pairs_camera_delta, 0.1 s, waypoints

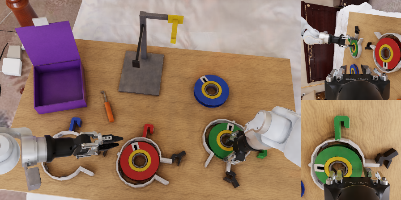R 247 174 985, -23 36 90, -24 88 -41, 52. L -92 116 823, 89 -3 45, -37 51 77, 41. Camera 1072, 0 -44 -90

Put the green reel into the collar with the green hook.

R: position x=+0 y=-13 z=-27 rotation rx=-0.2 ry=+0.0 rz=+0.5 grip=+4 | L: position x=-2 y=+1 z=+10 rotation rx=-3.5 ry=+0.0 rz=-6.6 grip=-3
